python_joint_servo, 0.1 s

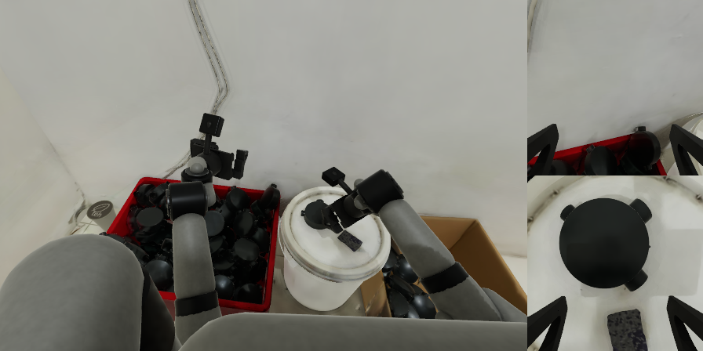R joints 2 23 -21 -124 -25 81 -45, 492 -130 377, 32 22 -92, 58 -82 1, 82. L joints 21 -6 3 -137 -24 42 -42, 580 161 527, 89 -33 -32, -35 -94 1, 89. Torso joints 221. Base. Camera 66 62 951, 71 1 -70, 3 -100 1
right.servo_j([0.029, 0.409, -0.368, -2.158, -0.445, 1.420, -0.787])
right.gripper.move(0.082)
left.servo_j([0.373, -0.100, 0.056, -2.393, -0.419, 0.737, -0.732])
left.gripper.move(0.089)
torso.move(0.221)
base.move(0.000, 0.000, 0.000)

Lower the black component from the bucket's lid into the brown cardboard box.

right.servo_j([-0.013, 0.295, -0.398, -2.068, -0.467, 1.448, -0.744])
right.gripper.move(0.090)
left.gripper.move(0.090)
base.move(0.000, 0.000, 0.003)
